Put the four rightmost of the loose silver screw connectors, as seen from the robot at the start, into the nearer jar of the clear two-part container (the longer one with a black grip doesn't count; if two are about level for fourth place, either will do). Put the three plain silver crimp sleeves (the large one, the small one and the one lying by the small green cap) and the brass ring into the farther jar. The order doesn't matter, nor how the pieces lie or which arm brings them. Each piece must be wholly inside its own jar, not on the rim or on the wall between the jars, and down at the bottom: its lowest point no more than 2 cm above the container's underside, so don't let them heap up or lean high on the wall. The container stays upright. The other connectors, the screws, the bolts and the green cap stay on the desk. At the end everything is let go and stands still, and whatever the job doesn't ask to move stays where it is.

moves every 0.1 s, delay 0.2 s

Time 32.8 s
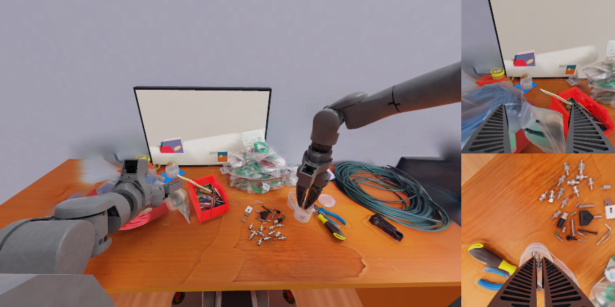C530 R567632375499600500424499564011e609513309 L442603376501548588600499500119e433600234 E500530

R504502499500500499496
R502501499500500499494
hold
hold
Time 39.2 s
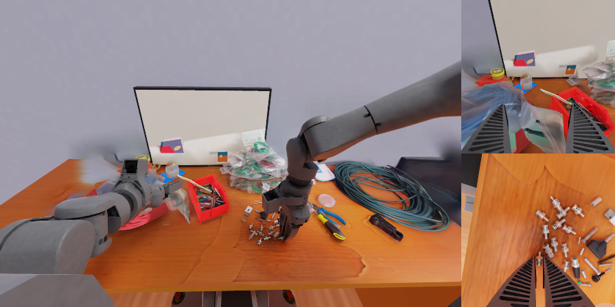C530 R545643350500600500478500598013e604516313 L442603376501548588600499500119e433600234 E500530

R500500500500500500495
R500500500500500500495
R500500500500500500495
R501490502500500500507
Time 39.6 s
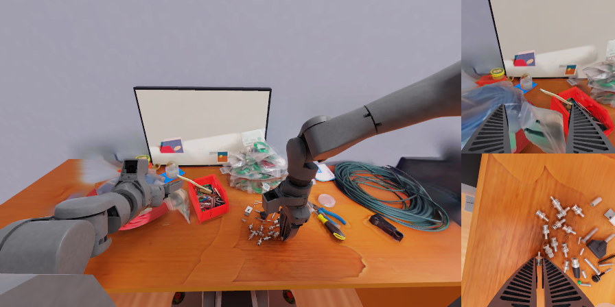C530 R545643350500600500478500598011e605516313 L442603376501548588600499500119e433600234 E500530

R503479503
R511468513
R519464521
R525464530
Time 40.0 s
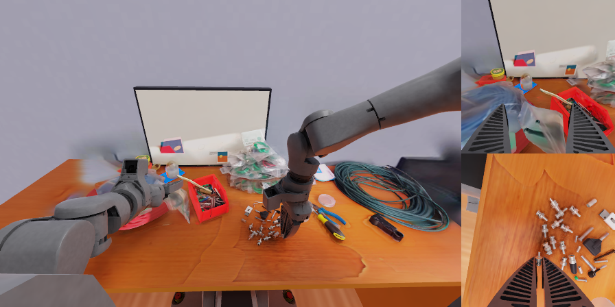C530 R546637351500600499478501598011e606512311 L442603376501548588600499500119e433600234 E500530

R526467531
R527476531
R525485528
R521491523
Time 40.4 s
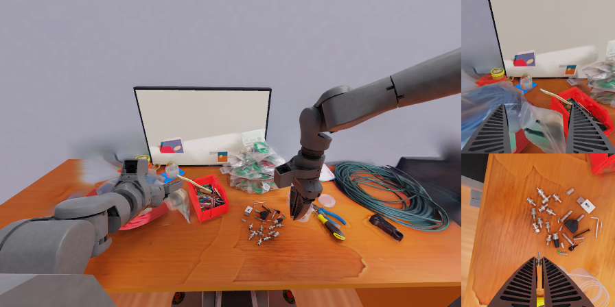C530 R556625362500600500478500598011e609507308 L442603376501548588600499500119e433600234 E500530

R513495514e503505499
R511499510e502506499
R512502509
R513503510
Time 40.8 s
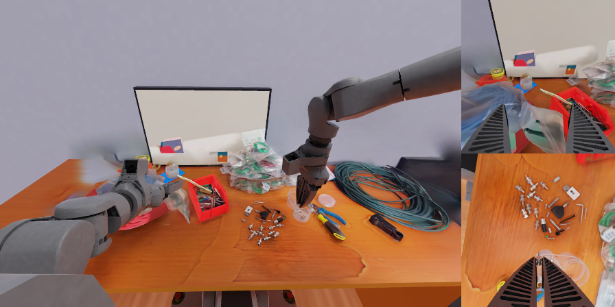C530 R561623369500600501478499598011e610507307 L442603376501548588600499500119e433600234 E500530

R511503508
R509503505
R509503504
R508502504
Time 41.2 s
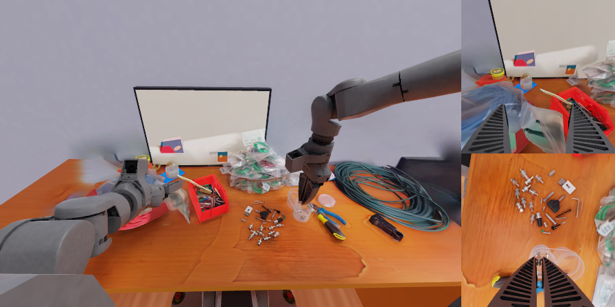C530 R565623373499600501479499598011e610508307 L442603376501548588600499500119e433600234 E500530

R508502504
R507502504
R507502503
R505502501
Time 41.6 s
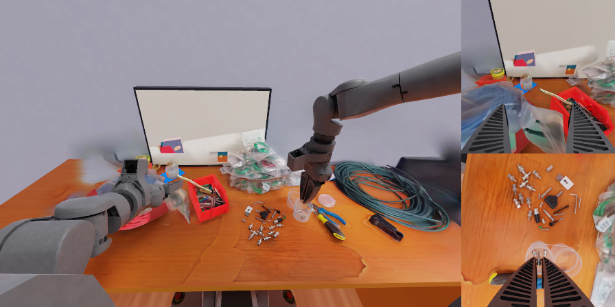C530 R567624375499600501479499598011e610509307 L442603376501548588600499500119e433600234 E500530

R503501499
R503501498
R503501499
R503501499
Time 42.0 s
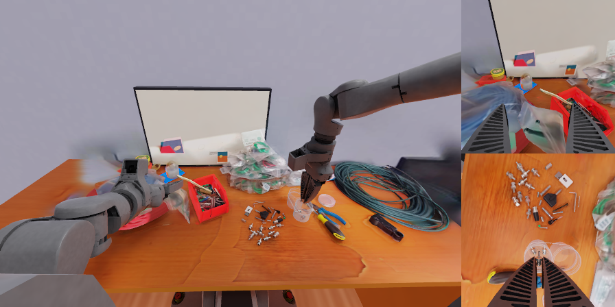C530 R567624375499600501479499598011e610509307 L442603376501548588600499500119e433600234 E500530

hold
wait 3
R499508500
R498517501
R499519501
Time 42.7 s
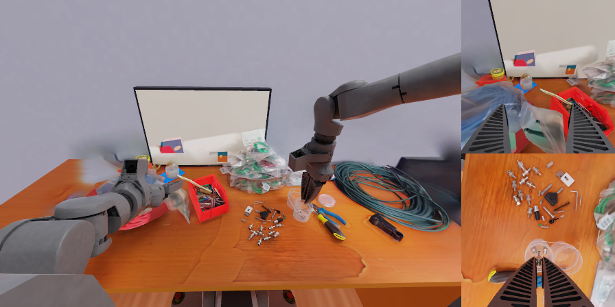C530 R568625374500600500478500598011e610510308 L442603376501548588600499500119e433600234 E500530

R499517501
R499511502
R499508501
R498504502
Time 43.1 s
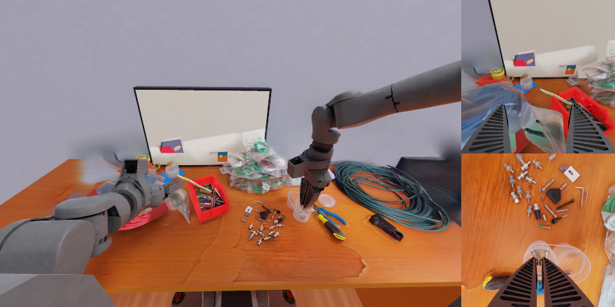C530 R568632374500600500479500598011e609512309 L442603376501548588600499500119e433600234 E500530

R498502502
R499500503500500500514
R499500503
R498500501500500500496
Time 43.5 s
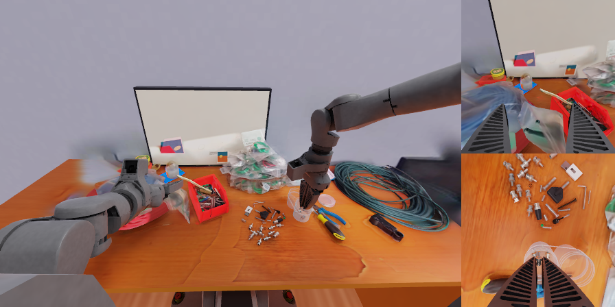C530 R568633375500600500478500598015e609513309 L442603376501548588600499500119e433600234 E500530

R498500500500500500494
hold
hold
hold
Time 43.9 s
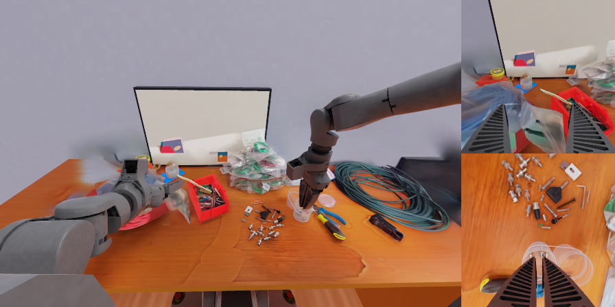C530 R568633375500600500478500598013e609513309 L442603376501548588600499500119e433600234 E500530

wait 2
R500485500500504500500
R499470499500508500500
R488468494501510500507
R479475488501509500507
R484485490500506500500
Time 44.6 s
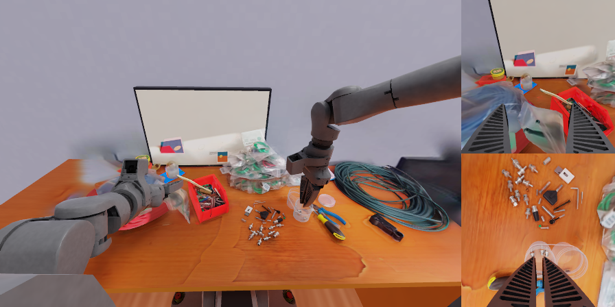C530 R566626374500600499485501599014e608511309 L442603376501548588600499500119e433600234 E500530

R484502491500505500500
R481514489501506500500
R481519485500506499500
R490512490499503499500
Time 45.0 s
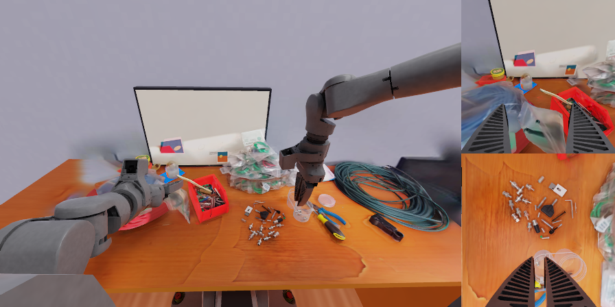C530 R559623370500600500496500600019e607508310 L442603376501548588600499500119e433600234 E500530

R492511492499502500500
R491511493500503500500
R492512492500503500500
R493510494
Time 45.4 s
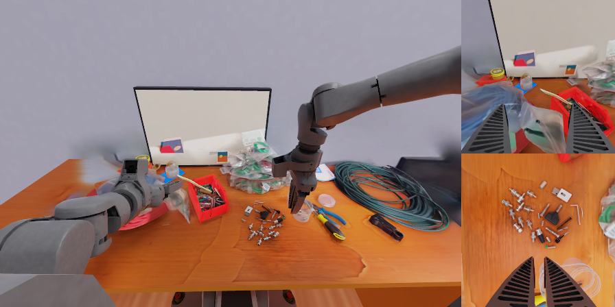C530 R553628366500600500501500600019e605511312 L442603376501548588600499500119e433600234 E500530

R495508495500502500500
R495507496
R496506496499502500500
R496506496
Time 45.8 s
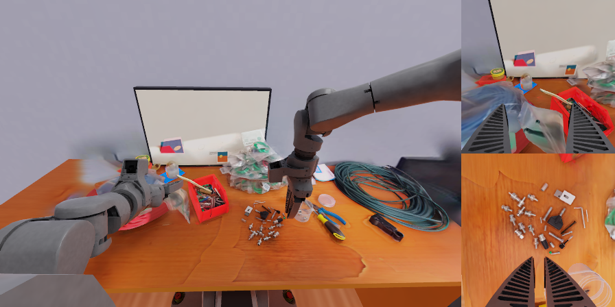C530 R551632364500600500504500600019e604514313 L442603376501548588600499500119e433600234 E500530

R497506498
R497505497500501500500
R498502498
hold
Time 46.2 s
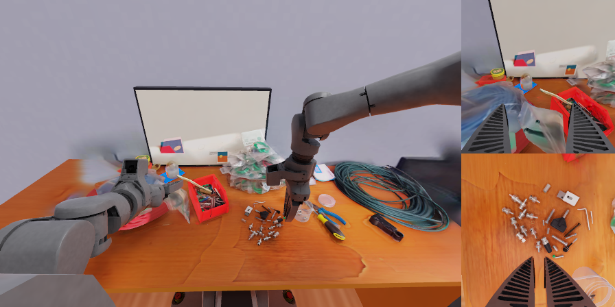C530 R549634363500600500506500600019e603515314 L442603376501548588600499500119e433600234 E500530

Re501505500
Re501505500
R502502499
hold
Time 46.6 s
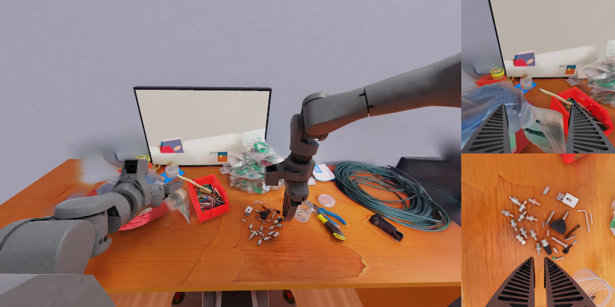C530 R548634363499600500506500600019e603516314 L442603376501548588600499500119e433600234 E500530

hold
hold
R500503500
R500505500
R500508501
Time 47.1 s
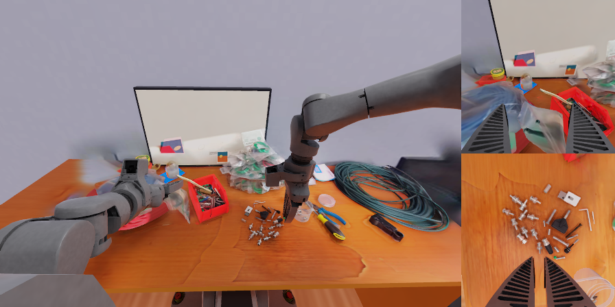C530 R549634362500600499506501600019e603517314 L442603376501548588600499500119e433600234 E500530

R500511502
R499512502
R499511502
R499510502
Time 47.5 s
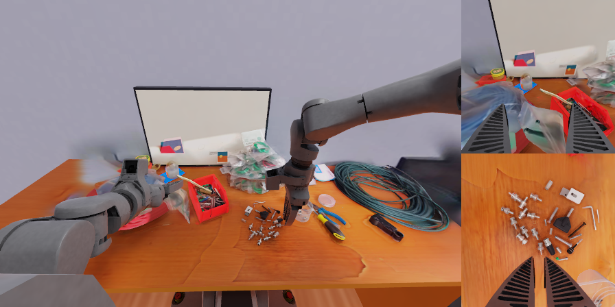C530 R549638362500600499507501600019e603519314 L442603376501548588600499500119e433600234 E500530

R499509501
R499508501
R499507502
R499505502
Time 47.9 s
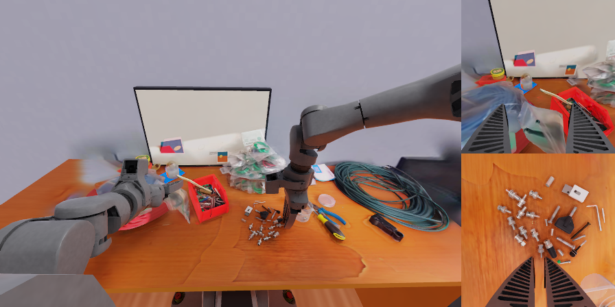C530 R549642362500600499507501600019e603521314 L442603376501548588600499500119e433600234 E500530

R499504502
R499503502
R499502502
R496501502
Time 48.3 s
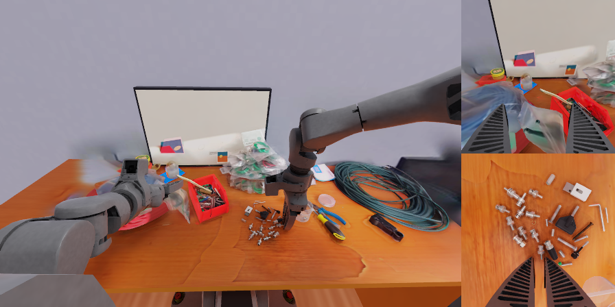C530 R549643362500600499507501600019e602522315 L442603376501548588600499500119e433600234 E500530

R494500502
R493499502
R494500501
R494500501
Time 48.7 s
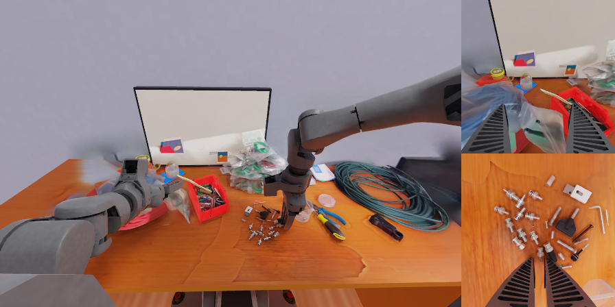C530 R548643362500600499506501600019e602523315 L442603376501548588600499500119e433600234 E500530

R495499501
R496499501
R497500501
R498500501
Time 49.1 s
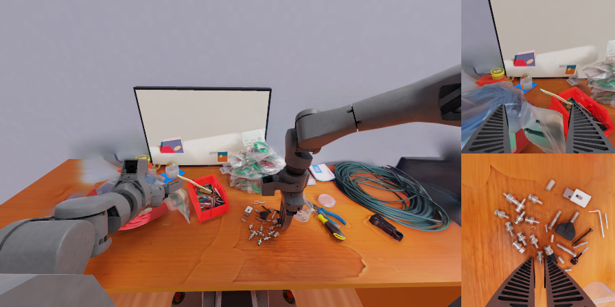C530 R546643363500600499506501600019e601523316 L442603376501548588600499500119e433600234 E500530

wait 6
R500500500500500500495
R500500500500500500495
R500500500500500500494
R500500500500500500495
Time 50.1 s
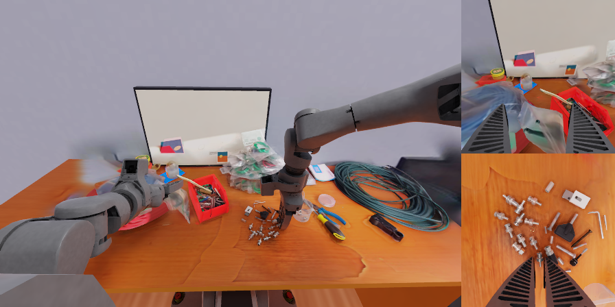C530 R546643363500600500506500600014e600523316 L442603376501548588600499500119e433600234 E500530

R500500500500500500495
R500500500500500500495
R500500500500500500495
R500500500500500500495
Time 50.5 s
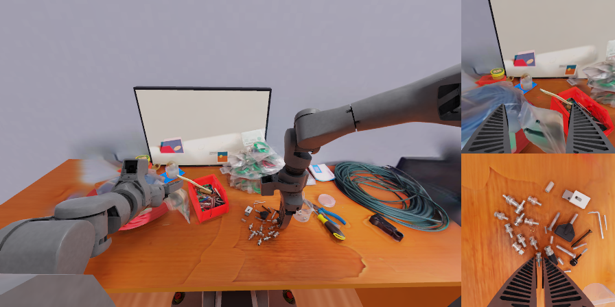C530 R546643363500600500506500600011e600523316 L442603376501548588600499500119e433600234 E500530

R500489500500500500507
R501478500
R504465503501505500500
R507458505501509500500
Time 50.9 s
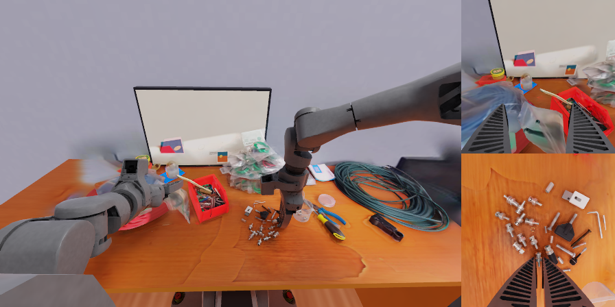C530 R546640362500600499506501600011e601521316 L442603376501548588600499500119e433600234 E500530

R516460511501510499500
R523465514500511500500
R528478517500511500500
R529490517500509500500
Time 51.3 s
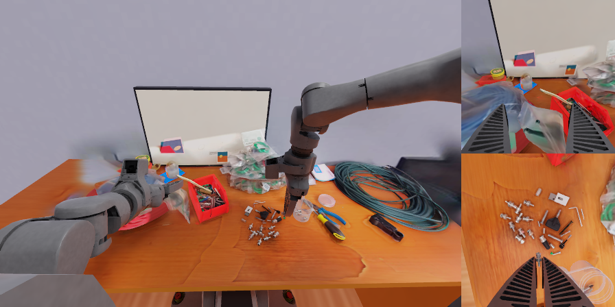C530 R551625365500600500519500598011e603515314 L442603376501548588600499500119e433600234 E500530

R526497513500507500500
R515498509501503500500
R512500507501503500500
R512501507500503500500
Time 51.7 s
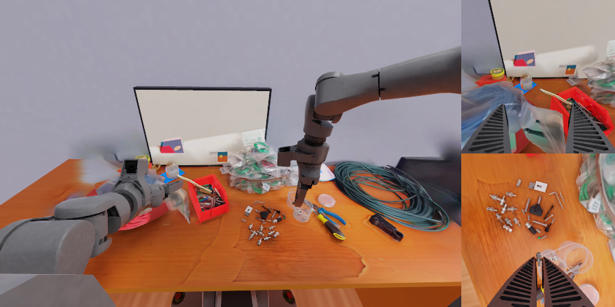C530 R560623370500600500529500596011e605513312 L442603376501548588600499500119e433600234 E500530

R513502507500503500500
R511502505500502500500
R509502503500502500500
R508502503
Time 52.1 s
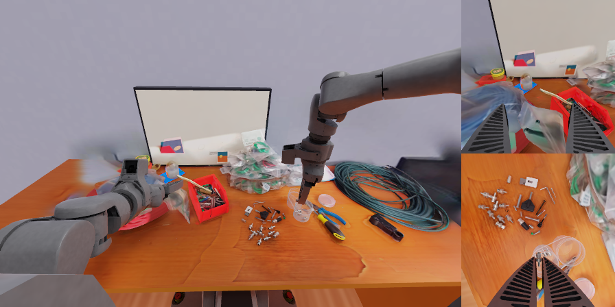C530 R564623373500600500533500594011e606514312 L442603376501548588600499500119e433600234 E500530

R508503503499502500500
R508502503
R507502502500501500500
R504502501
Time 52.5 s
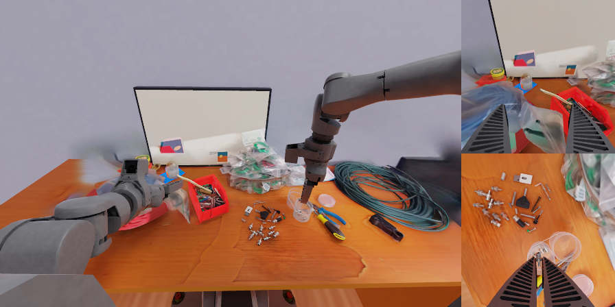C530 R566624375500600500536500593011e606514311 L442603376501548588600499500119e433600234 E500530

R503501501e499496500
R502501501e498495501
R500498502
R500498502
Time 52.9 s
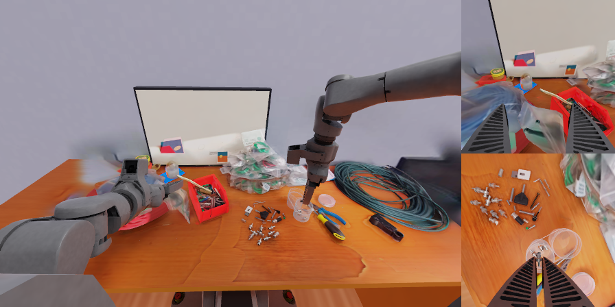C530 R568625374500600499536501593011e607514311 L442603376501548588600499500119e433600234 E500530

hold
hold
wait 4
R500509499
R501517499
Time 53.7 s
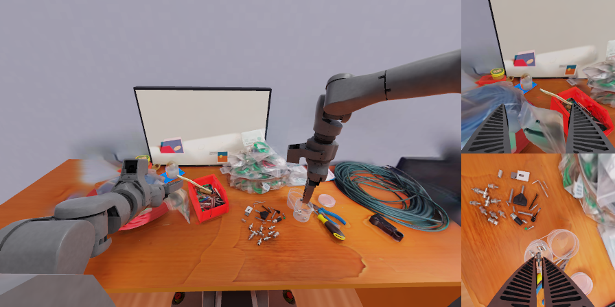C530 R568624375500600500536500593011e606514311 L442603376501548588600499500119e433600234 E500530

R501520499
R500518499
R499513499
R498509499
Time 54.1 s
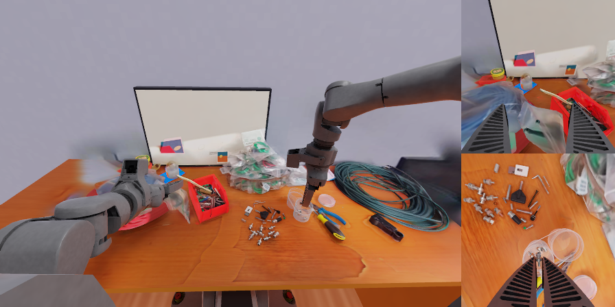C530 R568629375500600500536500593011e606516311 L442603376501548588600499500119e433600234 E500530

R498505500
R498503501
R498501501500501500514
R498501501
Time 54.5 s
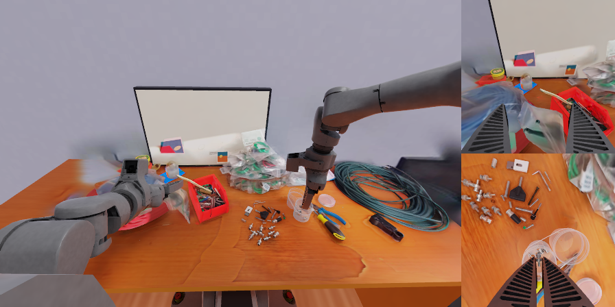C530 R568632375500600500536500593011e606517312 L442603376501548588600499500119e433600234 E500530

R499501500500500500496
R500501500500500500494
hold
hold
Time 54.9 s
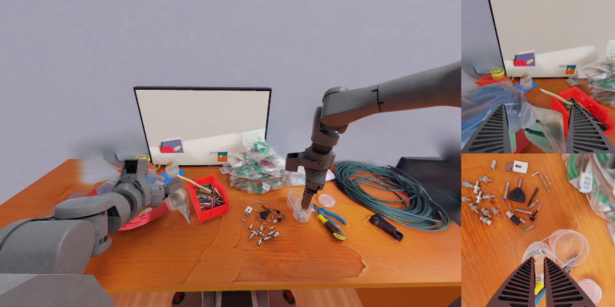C530 R568632375500600500536500593012e606518312 L442603376501548588600499500119e433600234 E500530

hold
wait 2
R498485500500502500500
R497470500500505500500
R485468499500506500500
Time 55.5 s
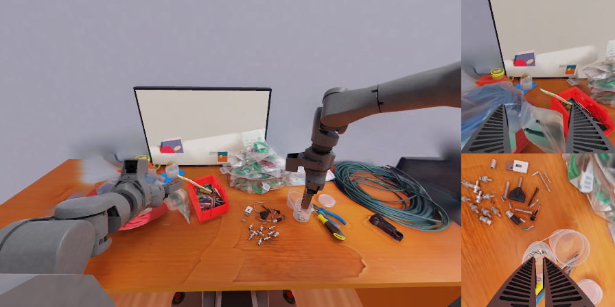C530 R568631375500600500537500593014e605517312 L442603376501548588600499500119e433600234 E500530

R474475498500505500500
R476485497500503499500
R474494496500504499500
R468500494500504499500
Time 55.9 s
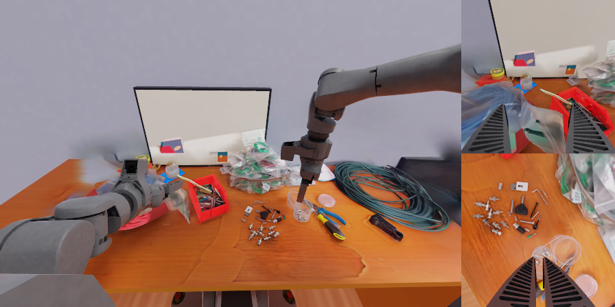C530 R560621375500600500544500590014e602514315 L442603376501548588600499500119e433600234 E500530

R471504493499503499500e480499513
R471508493498504499500e478498512
R467505499500504500500
R469506498501503500500
